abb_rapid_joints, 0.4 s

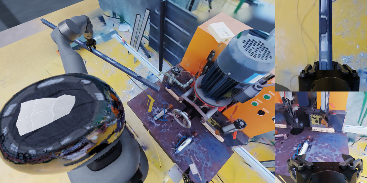R joints -121 72 70 136 21 -33 -37, 305 -326 168, 79 24 -57, 28 -96 -2, 102. L joints 98 12 3 -41 146 30 -51, 211 882 122, -1 14 -99, 92 38 4, 35. Camera 52 -110 1016, 26 40 -88, 84 -54 0
T_ROB_R: MoveAbsJ [-120.6,72.2,70.1,135.9,21.0,-32.7,-36.6], vmax, fine, tool0;
T_ROB_R: g_MoveTo 101.8;
T_ROB_L: MoveAbsJ [97.9,12.3,2.9,-40.8,145.8,30.5,-51.2], vmax, fine, tool0;
T_ROB_L: g_MoveTo 34.9;

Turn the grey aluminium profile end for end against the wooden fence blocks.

T_ROB_L: MoveAbsJ [116.0,12.9,-21.4,-39.6,150.5,28.0,-54.6], vmax, fine, tool0;
T_ROB_L: g_MoveTo 0.0;
